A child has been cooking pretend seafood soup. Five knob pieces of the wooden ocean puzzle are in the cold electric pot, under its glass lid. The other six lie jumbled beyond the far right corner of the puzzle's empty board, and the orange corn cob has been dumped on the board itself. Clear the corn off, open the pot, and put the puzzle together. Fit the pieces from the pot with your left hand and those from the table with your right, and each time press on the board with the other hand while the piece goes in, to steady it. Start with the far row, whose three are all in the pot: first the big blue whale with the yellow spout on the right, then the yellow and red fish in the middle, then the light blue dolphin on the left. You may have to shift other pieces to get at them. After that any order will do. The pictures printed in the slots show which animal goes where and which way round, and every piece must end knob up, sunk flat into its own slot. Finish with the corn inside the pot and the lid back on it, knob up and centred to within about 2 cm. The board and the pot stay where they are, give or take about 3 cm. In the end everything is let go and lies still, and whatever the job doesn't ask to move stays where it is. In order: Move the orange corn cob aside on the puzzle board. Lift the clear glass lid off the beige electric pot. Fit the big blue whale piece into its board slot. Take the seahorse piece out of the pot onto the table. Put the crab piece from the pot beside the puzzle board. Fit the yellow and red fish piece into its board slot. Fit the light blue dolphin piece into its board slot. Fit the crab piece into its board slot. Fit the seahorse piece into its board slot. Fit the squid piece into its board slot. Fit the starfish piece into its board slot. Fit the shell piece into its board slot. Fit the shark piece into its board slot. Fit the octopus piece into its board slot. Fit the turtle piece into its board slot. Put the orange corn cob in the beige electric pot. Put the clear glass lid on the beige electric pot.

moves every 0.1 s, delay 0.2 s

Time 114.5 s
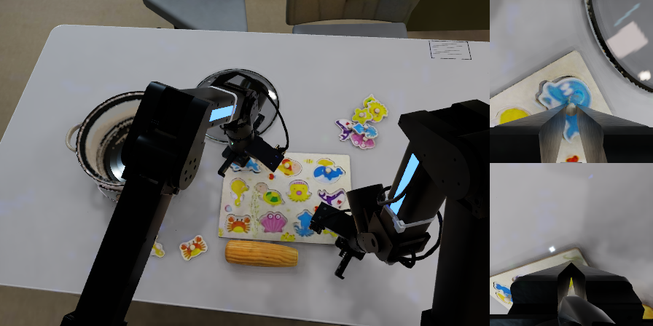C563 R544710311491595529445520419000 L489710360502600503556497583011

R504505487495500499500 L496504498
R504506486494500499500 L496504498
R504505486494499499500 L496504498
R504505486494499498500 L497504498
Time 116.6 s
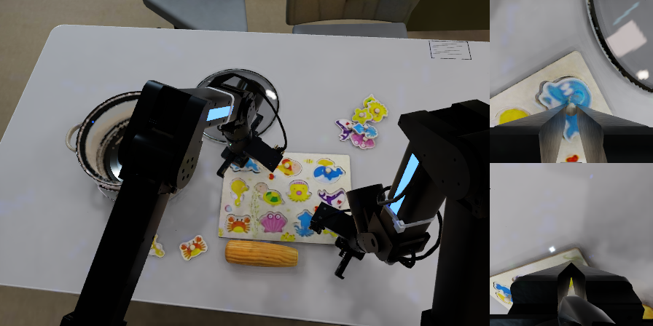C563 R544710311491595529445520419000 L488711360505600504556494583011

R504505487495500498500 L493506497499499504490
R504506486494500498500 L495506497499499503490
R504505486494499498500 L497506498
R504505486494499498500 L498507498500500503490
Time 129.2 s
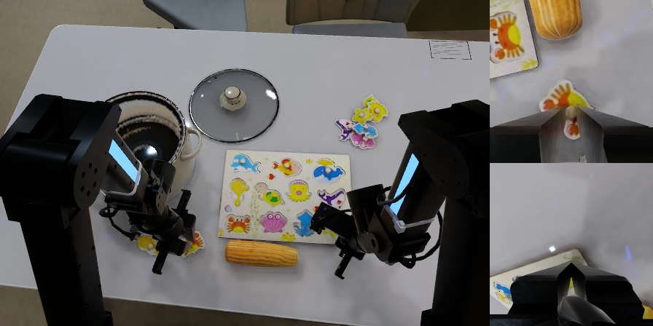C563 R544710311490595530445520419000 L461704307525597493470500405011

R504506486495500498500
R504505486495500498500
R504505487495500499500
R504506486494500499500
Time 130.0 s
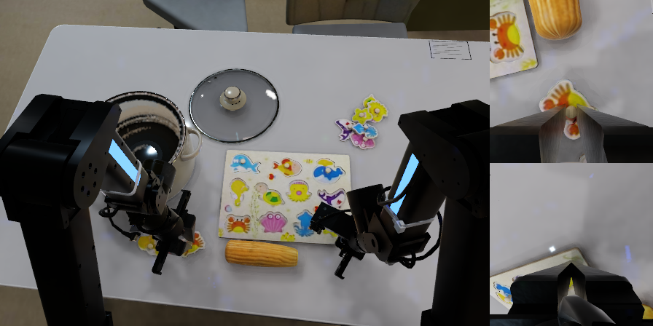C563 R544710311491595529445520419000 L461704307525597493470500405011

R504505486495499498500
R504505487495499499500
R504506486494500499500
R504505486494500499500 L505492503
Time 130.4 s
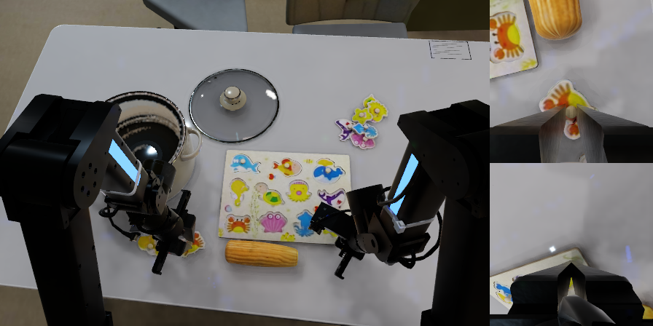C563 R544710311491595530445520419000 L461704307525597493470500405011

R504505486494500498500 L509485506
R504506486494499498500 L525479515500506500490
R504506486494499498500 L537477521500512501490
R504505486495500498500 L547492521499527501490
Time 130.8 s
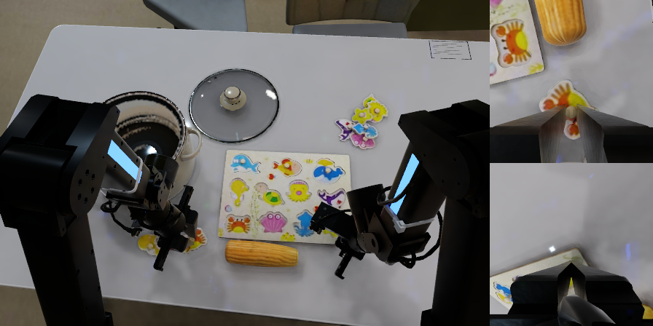C563 R544710311491595529445520419000 L465700311524597492468501405011

R504505486495500498500 L550509517498540501490
R504505487495499498500 L536522508498537501490
R504506486494499499500 L523525503498528500490
R504506486494500499500 L508522501499515501490
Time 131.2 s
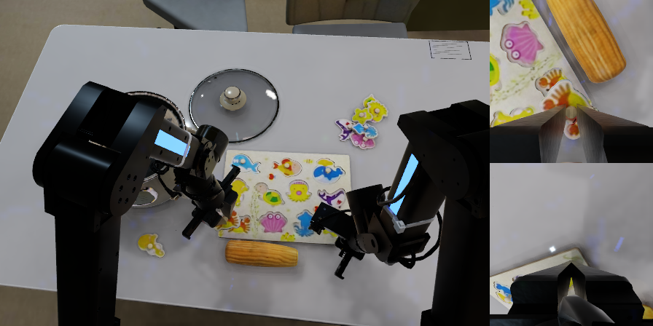C563 R544710311491595530445520419000 L482700318521597484437501423011

R504505486494500499500 L502516500500506500490
R504505487494500498500 L500508501
R504506486494499498500 L501503503
R504505486495499498500 L501501502
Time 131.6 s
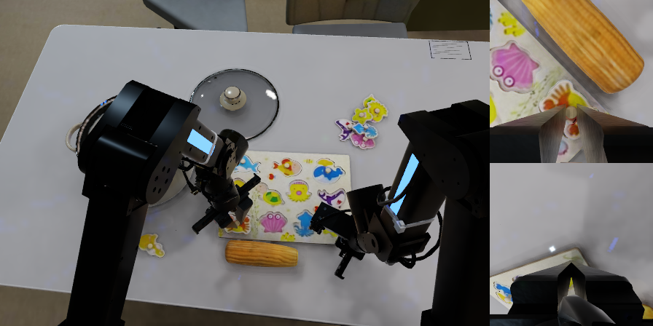C563 R544710311491595529445520419000 L485707318517596478424499435011

R504505486495500498500 L501501502
R504506486495500498500
R504505486494500499500
R504505487494500499500
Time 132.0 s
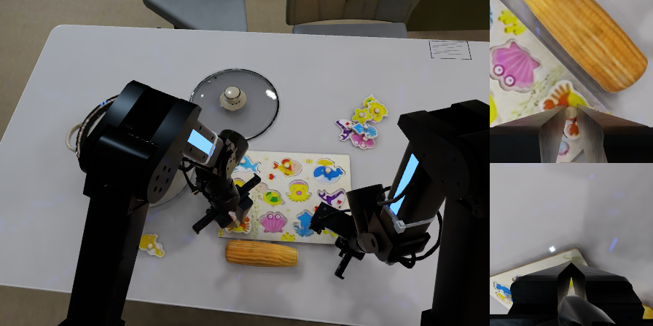C563 R544710311491595530445520419000 L486707319517596479424500435011

R504506486494500499500
R504505486495499498500
R504505487495499498500
R504505486494499498500 L500503503501500501490
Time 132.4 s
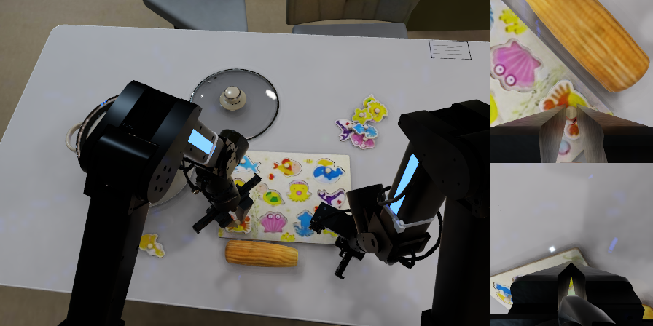C563 R544710311491595530445520419000 L486707319518596479424500435011

R504505486494500498500 L499505504
R504506486494500498500 L499504503
R504506486495499498500 L499503502
R504505486495499499500 L499504502
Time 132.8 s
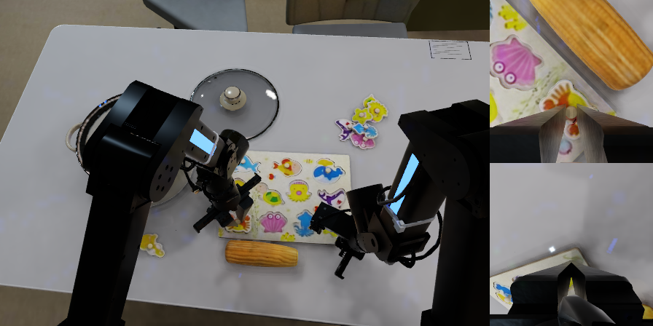C563 R544710311491595529445520419000 L486709320517597480424500435011

R504505487495499499500 L499504502
R504505486494500499500 L499503501
R504505486494500498500 L497503501501501501490
R504506486494500498500 L495505500501501502490
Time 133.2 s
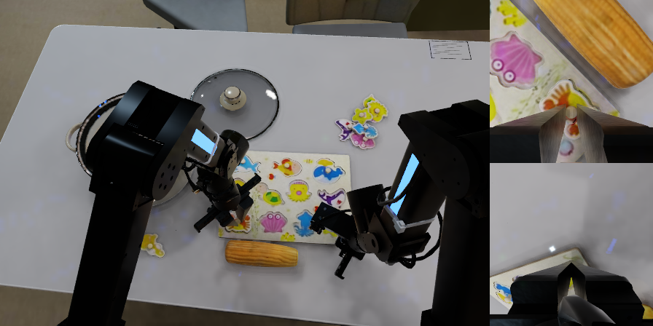C563 R544710311490595530445520419000 L486710320517597480424500435011

R504506486494499498500 L496504500
R504505486495499498500 L496503499
R504505486495499498500 L496503498
R504505487495500498500 L496503498
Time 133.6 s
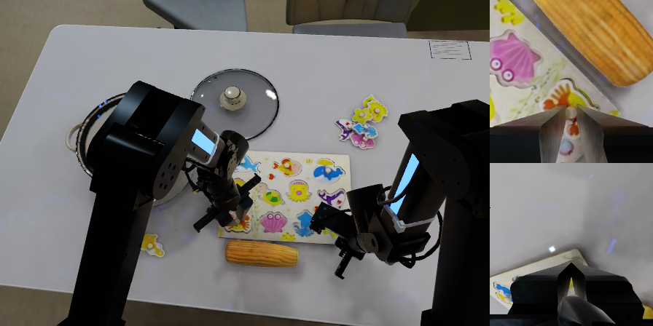C563 R544710311491595529445520419000 L485710321517597480423500436011

R504506486494500498500 L496503498
R504506486494499498500 L496503498
R504505486494500499500 L496502498
R504505486494500499500 L496502498
R504506486494499499500 L496502497
R504505486495499498500 L496502496499500502490
R504505486495500498500 L496502495
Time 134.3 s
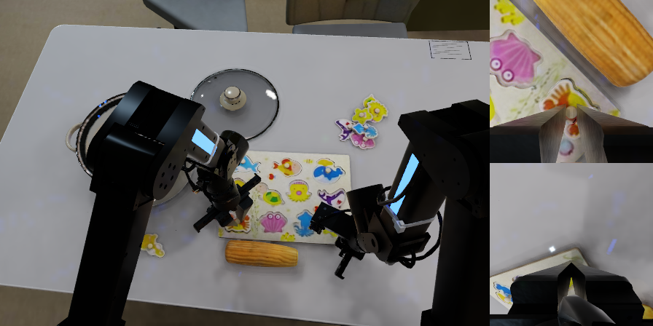C563 R544710311491595529445520419000 L485710321517597480423500436011

R504505486494500498500 L494503493498500503490
R504506486494500498500 L494503494499500503490
R504506486494500498500 L494503494499500503490
R504505486495499499500 L494503493498500503490
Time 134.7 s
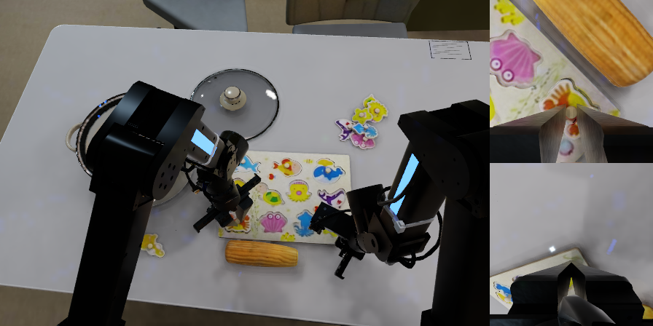C563 R544710311491595530445520419000 L485710321517597481423501436011

R504505486495499499500 L493503492498500503490
R504505486494500499500 L492503492498500503490
R504505486494500498500 L492503491498500503490
R504506486494500498500 L491503490498500503490
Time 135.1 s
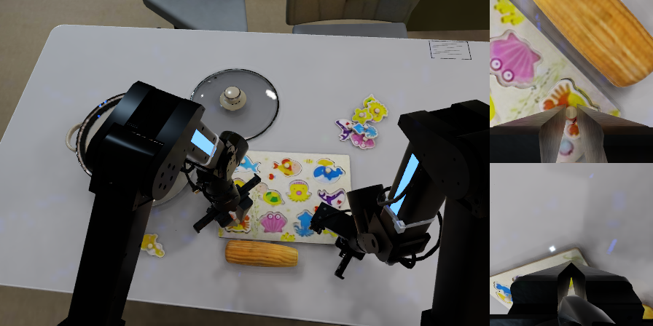C563 R544710311490595530445520419000 L485710320517597481423501436011

R504506486495499498500 L491503490497500503490
R504505486495500498500 L492503491497500503490
R505505487494500498500 L492501494498500503490
R505506486494500498500 L495501498
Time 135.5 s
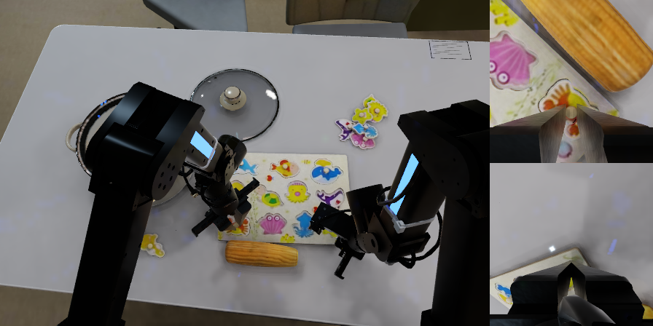C563 R544710311490595530445520419000 L485711319517597480423501436011

R505506486494500498500 L497501501500500502490
R505505486495500498500 L498501502
R505505486495500499500 L499501504501500502490
R505505486494500498500 L501501506
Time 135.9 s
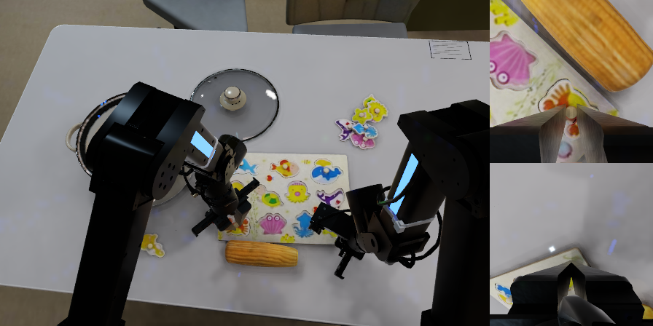C563 R544710311491595530445520419000 L485711319517596480423500436011

R505505486494500498500 L502501507502500501490
R505506486494500498500 L501501506
R505506486494500498500 L501501506
R505505486495500498500 L501501506
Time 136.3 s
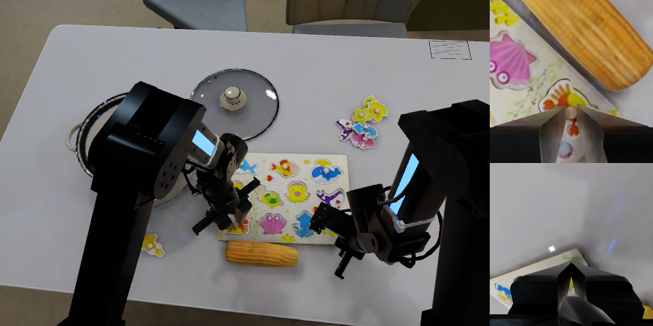C563 R544710311490595529445519419000 L485711319516596478423498436011

R505505486495500498500 L501501506
R505505486495500498500 L501501506
R505506486494500498500 L501501505
R505506486494500498500 L500501505
R505506486494500498500 L501501505
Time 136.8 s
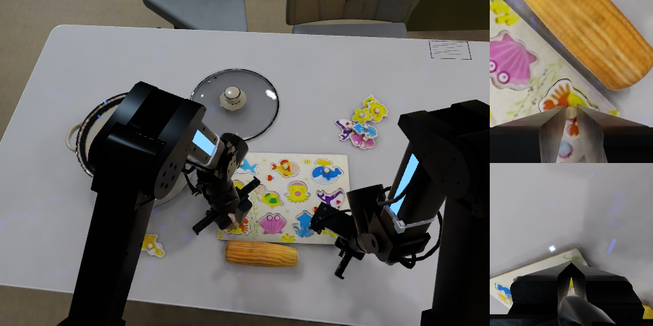C563 R544710311490595530445520419000 L485711319516596479423499436011

R505505486494500498500 L501501505
R505505486494500498500 L500501502501500500514
R505506486494500498500 L500500500500500500507
R505506486494500498500 L500499500500500500510
R505505486495500498500 L500498500500500500505
R505505486495500498500 L500493499500500500507
R505505487495500498500 L501487500500500500505
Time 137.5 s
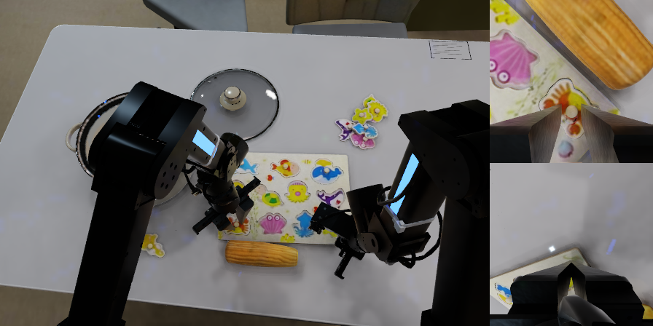C563 R544710311490595530445520419000 L485711319515597479423498436022

R505506486494499498500 L502481499499500500505
R505506486494499498500 L502478498
R504505486494500498500 L497478494499499500500
R505505486494500498500 L492479493500498500500
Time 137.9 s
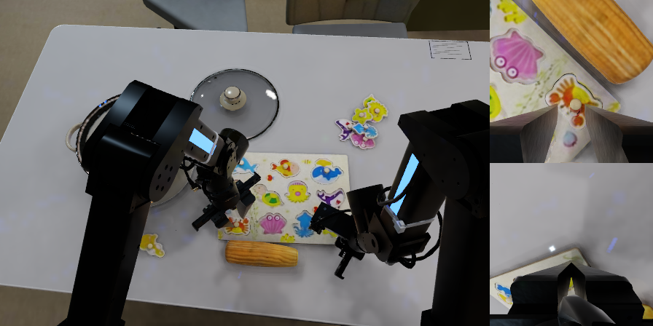C563 R544710311490595530445520419000 L485708321515597481423500437027

R505506486494500498500 L474474490505494503500
R505506486494500498500 L459469487509491505500
R505505486495500498500 L447472484513489506500
R505505486495500498500 L443478482515488506500
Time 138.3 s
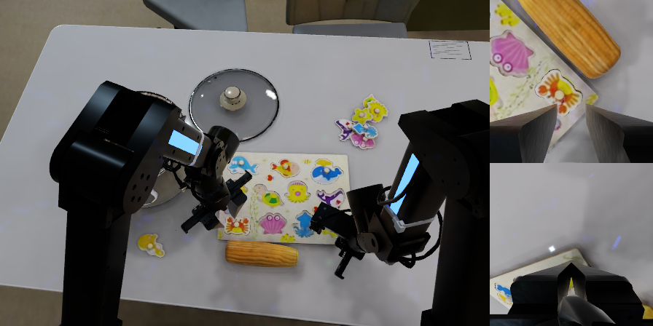C563 R544710311490595529445519419000 L475697316511599488426500433028

R505505486495500498500 L441491483513488505500
R505506486494500498500 L441502487510488503500
R504506486494499498500 L445516494506490501500
R505505486494500498500 L450525499503492499500
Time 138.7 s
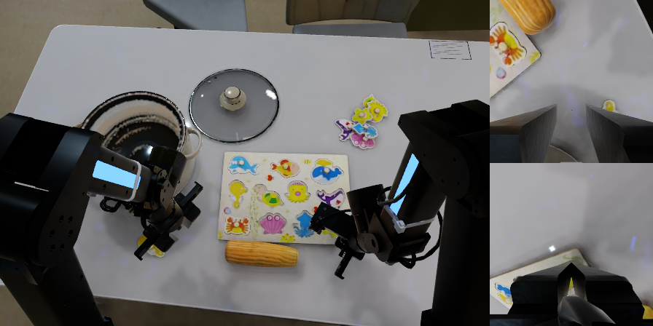C563 R544710311490595530445520419000 L455693309505600503437506422028

R505505486494500498500 L467528502502496498500
R505506486494500498500 L483527502502499498500
R505506486494500498500 L497520503502501498500
R505505486495500498500 L501514503
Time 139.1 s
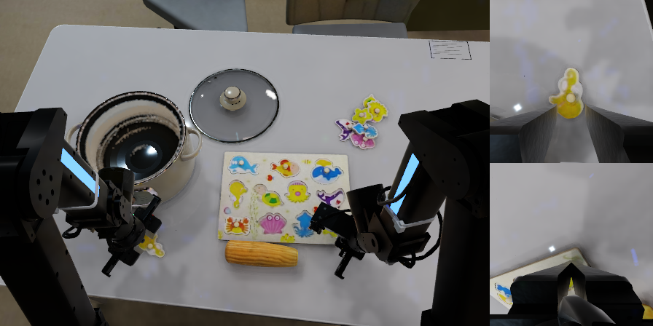C563 R544710311490595529445519419000 L437705308503600506447507416028

R505505486495500498500 L503506502
R505506486495500498500 L504501499
R505506486494500498500 L504498499
R505505486494500498500 L504498499
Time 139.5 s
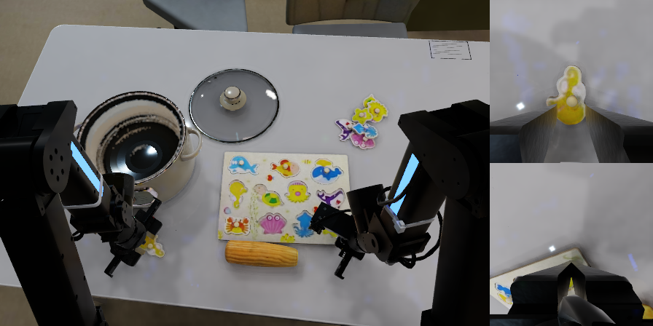C563 R544710311490595530445520419000 L436709310502600509447509416028

R505505486494499498500 L503498499
R505506486494500498500 L504498498
R504506486494500498500 L503499498
R505505486494500498500 L502499499
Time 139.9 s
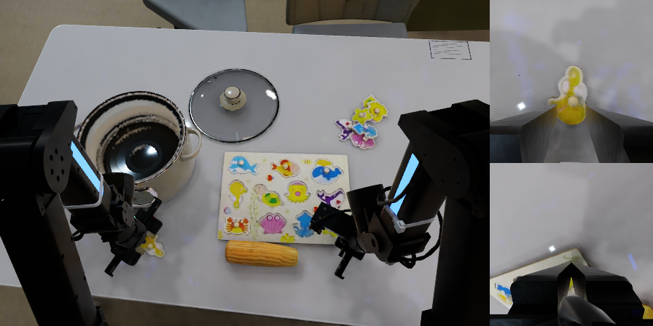C563 R544710311490595530445519419000 L436708309503600509446509416028

R505505486494500498500
R505506486495500498500
R505506486495500498500
R505505486495500498500
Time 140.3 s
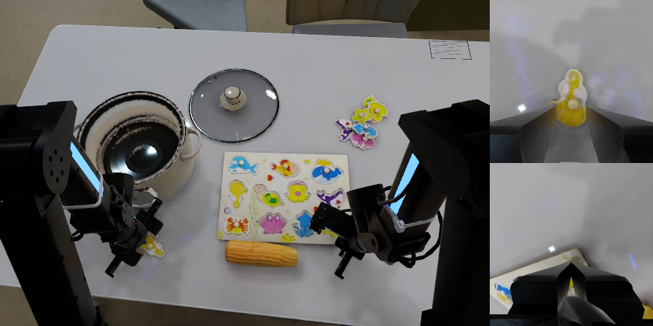C563 R544710311490595530445519419000 L437708309504600508446509416028

R504505487494500498500
R505506486494499498500
R505506486494499498500
R504505486495500498500
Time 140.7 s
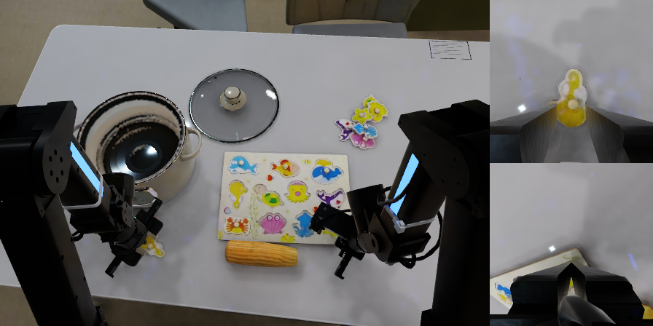C563 R544710311490595530445519419000 L437708309504600508446509416028

R504505486495500498500
R505505486494500498500 L500503501
R505506486494500498500 L500506501
R504505486494500498500 L500507500
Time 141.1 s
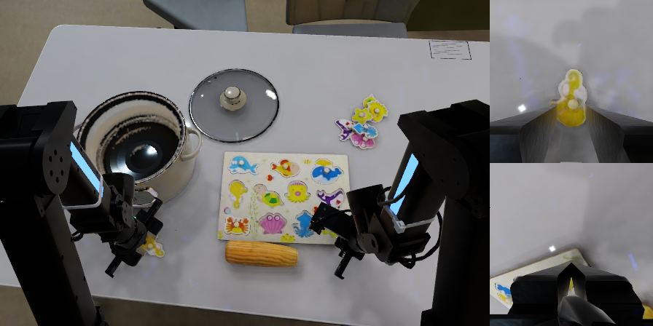C563 R544710311490595530445520419000 L437708309504600508446509416028

R505505486494500498500 L500507500
R505506486494500498500 L499508501
R505506486495500498500 L500506501
R505505486495500498500 L500506501
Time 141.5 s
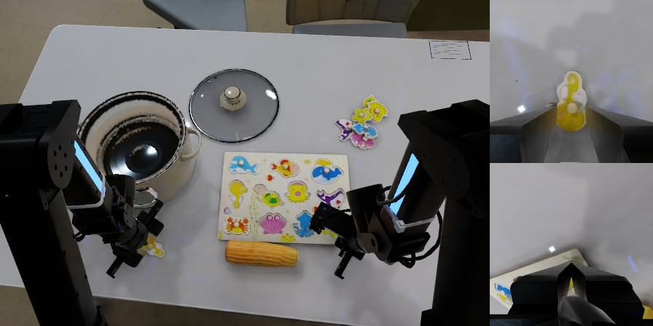C563 R544710311491595529445520419000 L437711309504600508446509416028

R504505487495500498500 L500508501
R505505486494500498500 L500506500
R505505486494500498500 L500500500
R505506486494500498500
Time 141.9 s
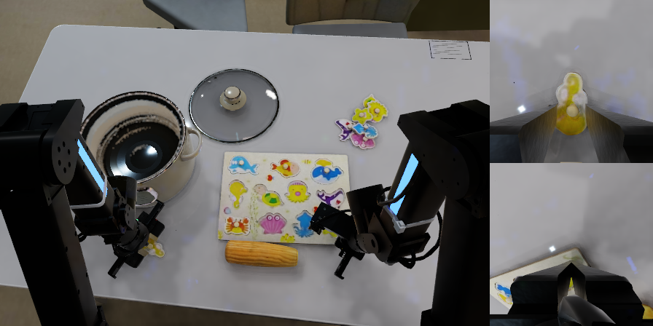C563 R544710311491595530445520419000 L437712309504600508446509416028

R505506486494500498500 L500500500
R505505486494500498500
R505505486494500498500 L500499499500500500485
R505506486495500498500 L500498500500500500485
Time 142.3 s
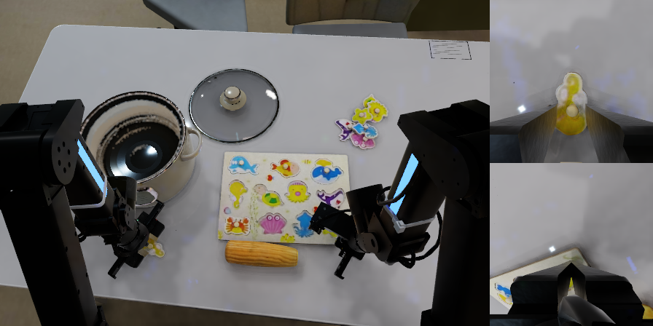C563 R544710311491595529445520419000 L437712309504600508446509416028

R504505486495500498500 L500499500500500500478
R505505486495500498500 L500500500500500500485
R505506486494500498500 L500500499499500500490
R505505487494500499500 L500500500499500500490
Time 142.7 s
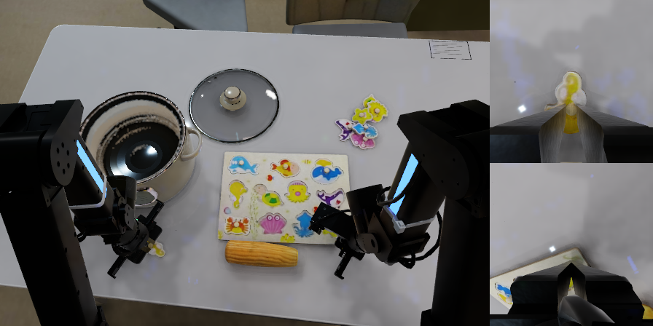C563 R544710311491595530445520419000 L437711309504600508446509416011

R505505486494500499500 L500500499500500500490
R505506486494499498500 L500497499
R505506486495499498500 L500495500
R505505486495500498500 L500490501
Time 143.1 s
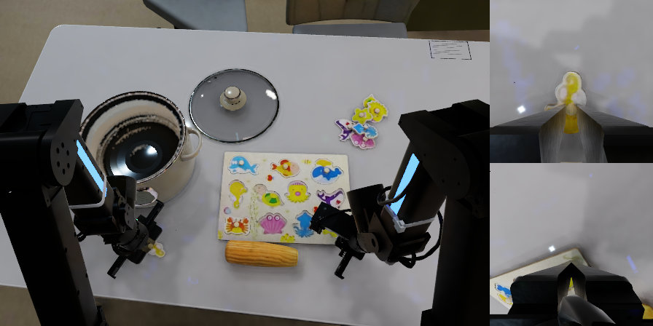C563 R544710311490595529445519419000 L437711309504600508446509416011

R504505487495500498500 L500487500
R505506486494500498500 L499485499
R505505486494499498500 L499484499
R504505486494499498500 L500490498
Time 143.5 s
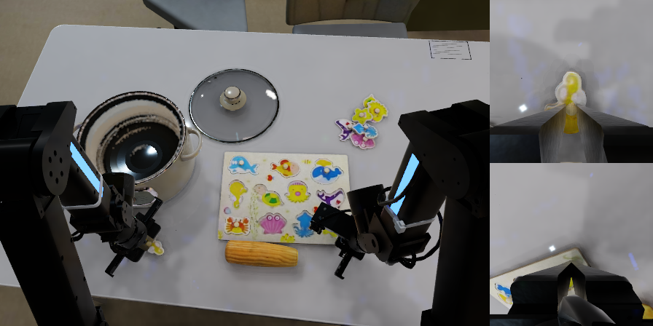C563 R544710311490595530445520419000 L437707309504600509446510417011

R505506486494500498500 L500497499
R505506486494500498500
R505505486495500498500
R505505486495500498500
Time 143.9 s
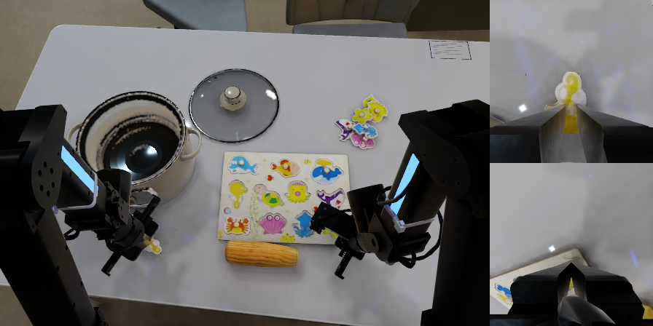C563 R544710311490595529445519419000 L437704309504600508446509416011

R505506486494499498500
R505506486494499498500
R504505486494500498500
R504505486494500498500
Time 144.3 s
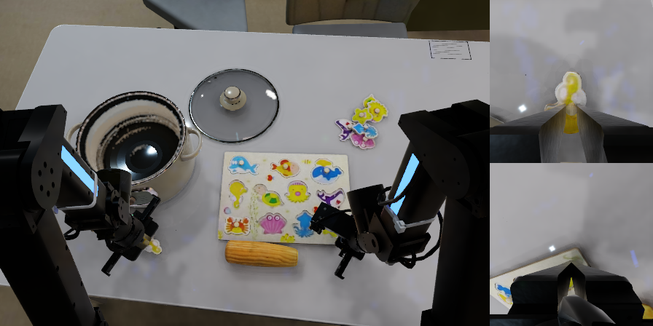C563 R544710311490595530445519419000 L437704309504600508446509416011

R505506486494500498500
R505506486495499498500
R505505486495499498500
R504505487495500498500
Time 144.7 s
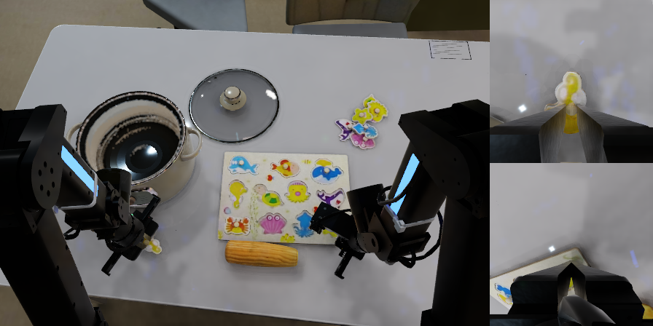C563 R544710311490595529445519419000 L437704309504600508446509416011

R504505486494500498500
R505505486494500498500
R505506486494500498500 L502491501500503500490
R505506486494499498500 L503482502500506501490
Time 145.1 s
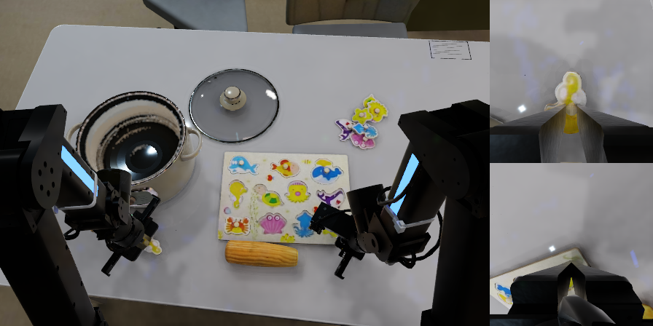C563 R544710311490595530445519419000 L437704309504600508446509416011

R505505486495499498500 L511464508500517501490
R504505486495500498500 L518452512500527502490
R504505486494500498500 L533460515499531503490
R505506486494500498500 L545475513497530503490
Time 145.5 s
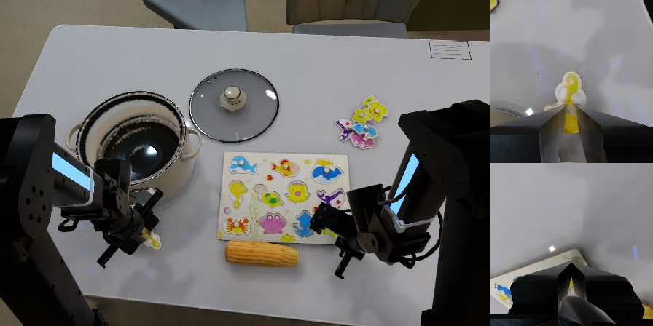C563 R544710311490595530445520419000 L441692313505599509431510428011

R505506486494500498500 L555488515498528503490
R505505486495500498500 L559494519499526502490
R505505486495500498500 L561497521499525502490
R504505486495500498500 L561497522500524503490
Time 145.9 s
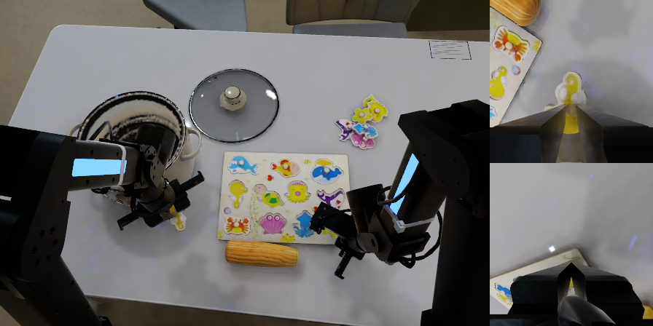C563 R544710311490595529445520419000 L458685319505600506411507455011

R504506486494500498500 L553504522500521503490
R505506486494500498500 L544512522499519502490
R505505486494500498500 L520531523499512502490
R505505486494500498500 L504546525499506501490
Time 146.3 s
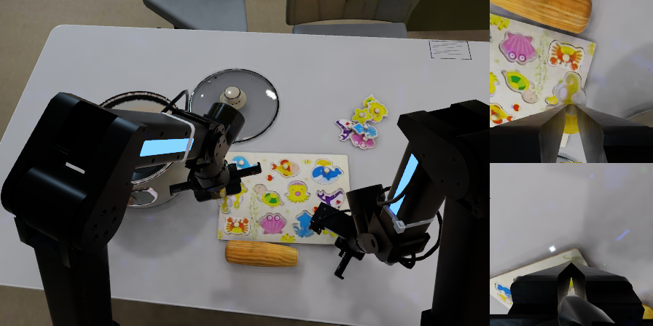C563 R544710311491595530445520419000 L483687329505600503401505486011

R505506486494500498500 L496548520
R505506486494500498500 L498540517
R505505486495500498500 L502526510
R505505486495500498500 L502517506
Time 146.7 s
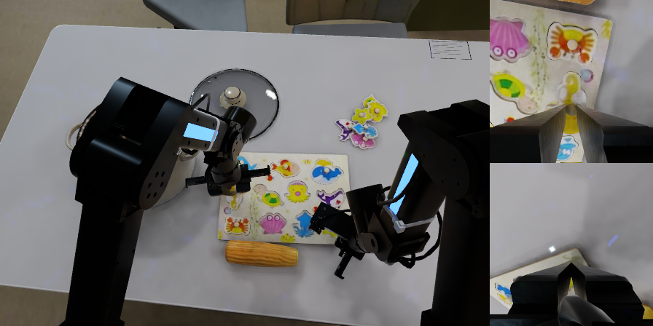C563 R544710311491595530445520419000 L483704335503600500400503491011

R505505486494500498500 L503507504
R505506486494500498500 L502503503
R505506486494500498500 L502501503
R505505486495500498500 L502501502
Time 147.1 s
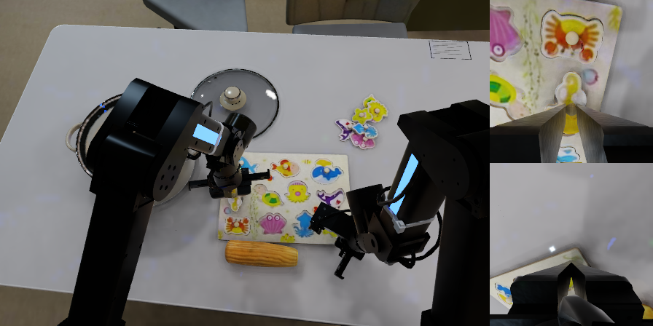C563 R544710311491595530445520419000 L483708336503600501400503491011

R505505486495500498500 L502501501
R505505486494500498500 L501501501
R505506486494500498500
R505506486494500498500
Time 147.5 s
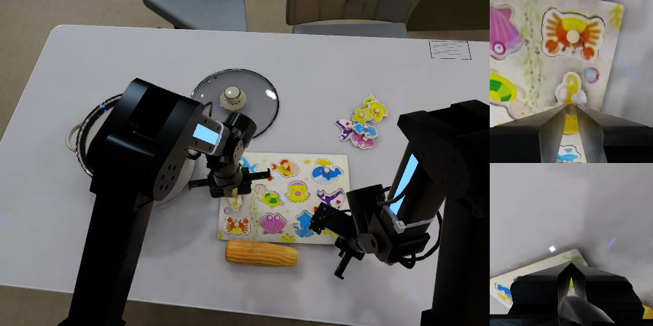C563 R544710311491595530445520419000 L483708337504600502400504491011

R505505486494500498500
R504505486495500498500
R505506486495500498500 L501501505500501500490
R505505486495500499500 L502503508
R505505486494500499500 L501503507500501501490
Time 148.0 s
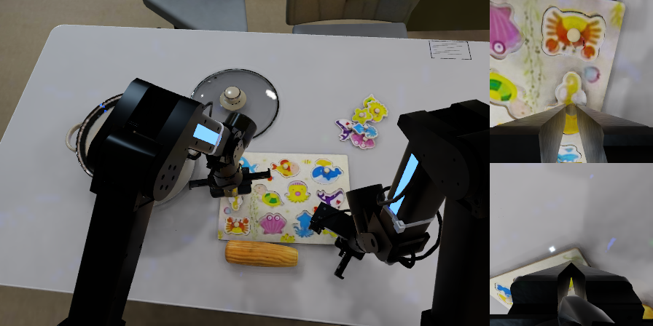C563 R544710311491595530445520419000 L483708337504600502400504492011

R505506486494499498500 L499504503
R505506486494499498500 L498504502
R505505486494500498500 L498504501
R504505486494500498500 L498503501
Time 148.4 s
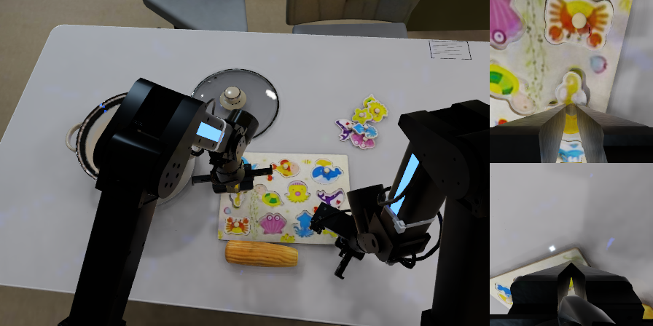C563 R544710311490595530444520419000 L484710340504600502400504493011

R505506486494500498500 L496505498
R505506486495499498500 L495506495498500502490
R505505486495499498500 L495506495
R504505487495500498500 L495506495
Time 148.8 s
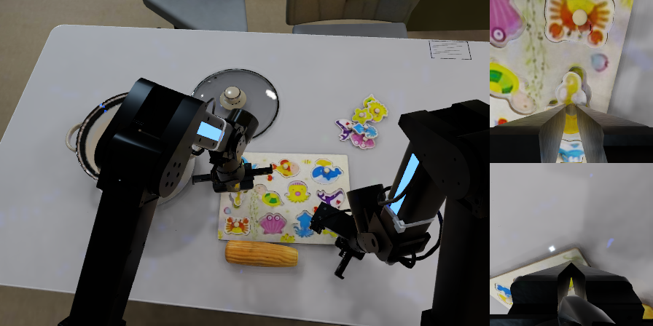C563 R544710311490595530445519419000 L484710340505600502400505493011

R504506486494500498500 L495506495
R505505486494500498500 L495506495
R505505486494499498500 L495506495
R505506486494499498500 L495506495
